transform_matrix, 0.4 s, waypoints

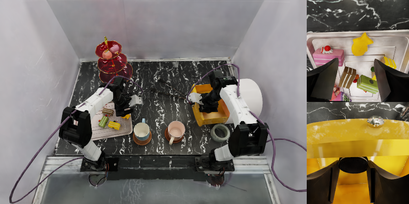R 267 -269 147, 6 28 -96, 99 11 10, 46. L 292 192 72, 7 -29 -96, -99 -15 -3, 62. Camera -168 -4 953, 51 2 -86, 0 -100 -2
right matrix: -0.136 0.989 0.063 0.267 0.952 0.112 0.284 -0.269 0.274 0.098 -0.957 0.147; gripper: 0.046
left matrix: 0.134 -0.988 0.075 0.292 -0.946 -0.150 -0.286 0.192 0.293 -0.033 -0.955 0.072; gripper: 0.062

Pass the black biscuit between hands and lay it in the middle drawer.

right matrix: -0.121 0.993 0.013 0.260 0.947 0.111 0.301 -0.267 0.298 0.049 -0.953 0.126; gripper: 0.000
left matrix: 0.139 -0.986 0.091 0.291 -0.950 -0.159 -0.270 0.195 0.281 -0.049 -0.959 0.076; gripper: 0.063
